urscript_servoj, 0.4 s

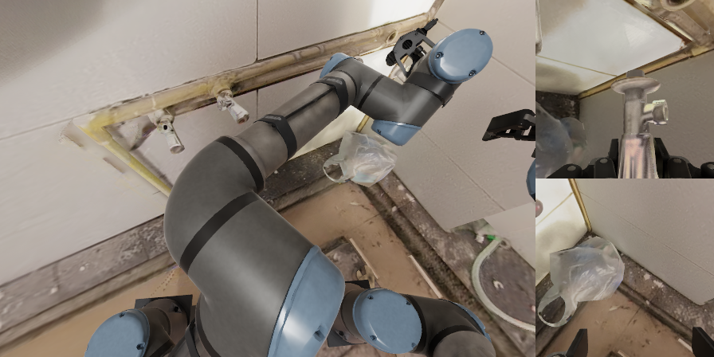R joints -103 -54 -112 -77 82 15, 296 -518 580, 41 -24 -88, -50 -87 0, 88. L joints -137 -129 -57 -36 99 -74, 562 -464 509, 61 -43 -66, 25 -69 68, 34. Camera 73 -1 912, 46 -7 -89, -8 -100 4
servoj([-1.7901, -0.9441, -1.9469, -1.3478, 1.4279, 0.2596]) # right
rq_move(0) # right
servoj([-2.3945, -2.2589, -0.9861, -0.6338, 1.7290, -1.2845]) # left
rq_move(157) # left

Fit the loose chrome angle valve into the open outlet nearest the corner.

servoj([-2.3766, -2.3498, -0.7064, -0.8153, 1.7318, -1.3539]) # left
rq_move(255) # left
